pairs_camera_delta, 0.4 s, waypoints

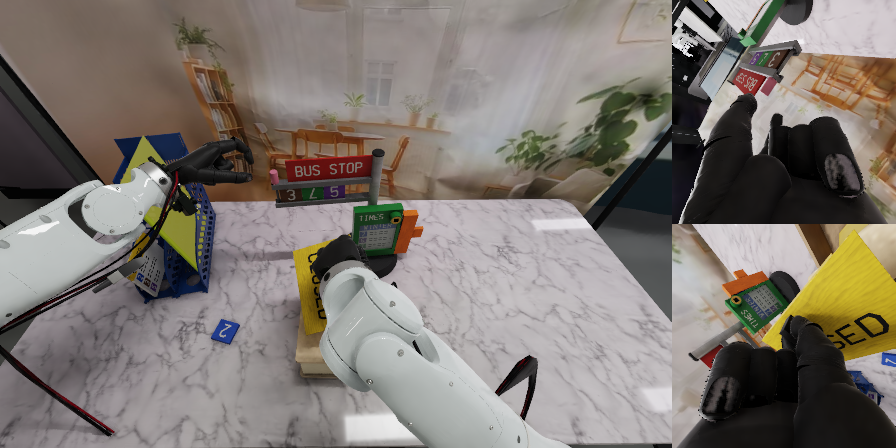R 20 95 559, -5 51 86, 20 85 -49, 9, tips 25 -127 192, 22 -149 190, -3 -121 122, 12 -123 89, 27 -118 103. L -181 -112 606, 96 10 25, -10 -74 67, 36, tips -17 113 219, -22 157 201, -22 118 121, -8 119 114, 8 117 107. Camera 704, 0 -68 -73

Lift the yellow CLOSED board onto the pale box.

R: position x=+6 y=+58 z=+4 rotation rx=-12.8 ry=+1.1 rz=+8.2 grip=-9 thumb thumb_x=+0 thumb_y=+0 thumb_z=+0 index index_x=+0 index_y=+0 index_z=+0 | L: position x=+0 y=+0 z=+0 grip=-1 thumb thumb_x=+0 thumb_y=+0 thumb_z=+0 index index_x=+0 index_y=+0 index_z=+0 middle middle_x=+0 middle_y=+0 middle_z=+0
